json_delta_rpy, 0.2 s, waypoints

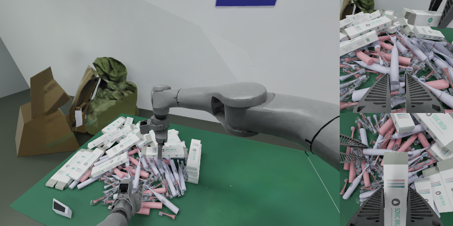R 565 81 155, 2 6 -100, 100 8 3, 63. L 430 192 54, 78 1 -63, 2 -100 1, 40. Base. Camera 54 23 733, 84 1 -54, 1 -100 0

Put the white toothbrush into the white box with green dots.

{"right": {"position": {"x": -0.1, "y": 0.0, "z": 0.0}, "rotation": {"roll": 0.0, "pitch": 0.0, "yaw": 0.1}, "grip": 0.49}, "left": {"position": {"x": 4.7, "y": 0.4, "z": -6.2}, "grip": 0.35}}
